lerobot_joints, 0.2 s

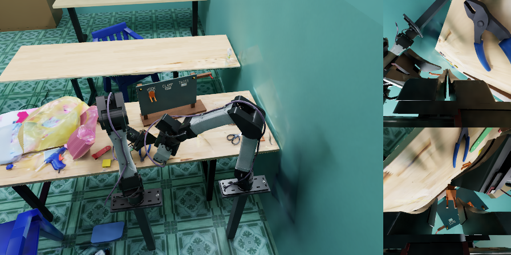R joints 62 91 53 -17 15 -99, 251 80 105, 49 37 -79, 26 80 54, 52. L joints 10 112 62 -73 44 -102, 256 129 74, -27 -75 -60, 71 27 -65, 2. Camera -539 74 974, 69 -10 -72, -14 -99 0
{"right_j1.pos": 62.3, "right_j2.pos": 91.0, "right_j3.pos": 52.9, "right_j4.pos": -16.6, "right_j5.pos": 15.2, "right_j6.pos": -98.5, "right_grip.pos": 60, "left_j1.pos": 9.9, "left_j2.pos": 112.4, "left_j3.pos": 62.1, "left_j4.pos": -72.8, "left_j5.pos": 43.7, "left_j6.pos": -102.1, "left_grip.pos": 3}

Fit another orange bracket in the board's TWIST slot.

{"right_j1.pos": 61.8, "right_j2.pos": 92.0, "right_j3.pos": 53.9, "right_j4.pos": -14.9, "right_j5.pos": 15.1, "right_j6.pos": -99.6, "right_grip.pos": 61, "left_j1.pos": 9.9, "left_j2.pos": 112.4, "left_j3.pos": 62.1, "left_j4.pos": -72.8, "left_j5.pos": 43.7, "left_j6.pos": -102.1, "left_grip.pos": 0}
